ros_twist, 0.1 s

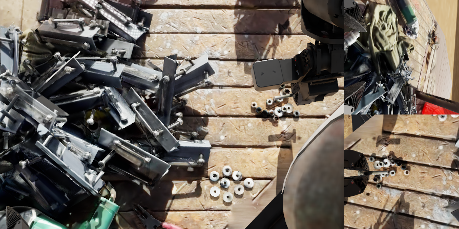R 140 -151 55, 1 0 -100, 81 -58 1, 7. L 375 445 199, 74 -32 -59, -39 -92 2, 92. Camera 152 207 1018, 14 -14 -98, -70 -71 0

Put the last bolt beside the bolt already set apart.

right_twist: {linear: {x: -0.005, y: -0.138, z: -0.010}, angular: {x: 0.01, y: -0.03, z: -1.48}}
right_gripper: {position: 0.000}
left_twist: {linear: {x: 0.000, y: 0.000, z: 0.000}, angular: {x: 0.00, y: 0.00, z: 0.00}}
left_gripper: {position: 0.092}
